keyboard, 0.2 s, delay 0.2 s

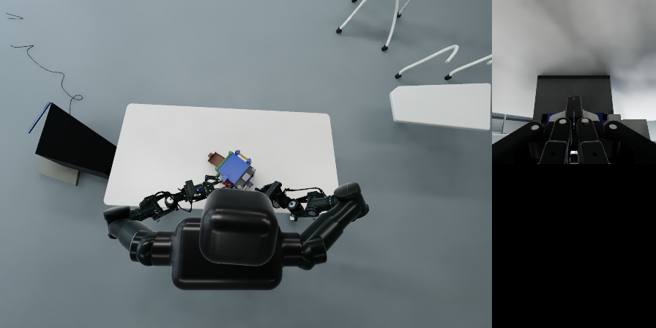R 70 1215 263, -55 70 45, -63 0 -78, 3. L -83 1162 283, 90 24 37, 38 1 -92, 29. Camera 1283, 1 95 31, 100 -1 0

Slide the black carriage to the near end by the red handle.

R> x1 L> d4 s3 x1
